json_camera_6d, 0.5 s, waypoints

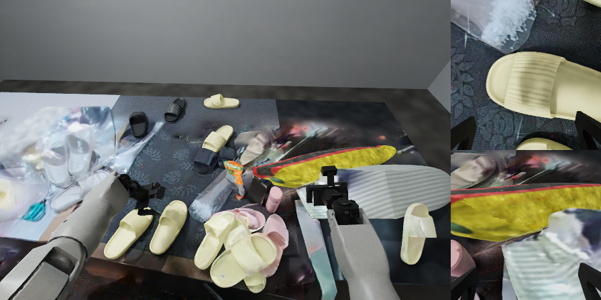R 356 136 831, 9 -21 97, 99 -8 -10, 89. L -282 233 956, 50 53 68, -7 81 -58, 89. Base. Camera 1011, -1 -66 -75
{"right": {"position": [0.356, 0.136, 0.831], "rotation": [-0.104, -0.974, -0.203, 0.991, -0.084, -0.105], "gripper": 0.089}, "left": {"position": [-0.282, 0.233, 0.956], "rotation": [0.863, -0.245, -0.442, -0.068, 0.810, -0.583], "gripper": 0.089}, "base": [0.000, 0.000, 0.000]}

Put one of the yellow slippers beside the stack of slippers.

{"right": {"position": [0.356, 0.137, 0.831], "rotation": [-0.104, -0.974, -0.203, 0.991, -0.084, -0.105], "gripper": 0.089}, "left": {"position": [-0.286, 0.240, 0.965], "rotation": [0.859, -0.172, -0.482, -0.177, 0.784, -0.595], "gripper": 0.089}, "base": [0.000, 0.000, 0.000]}
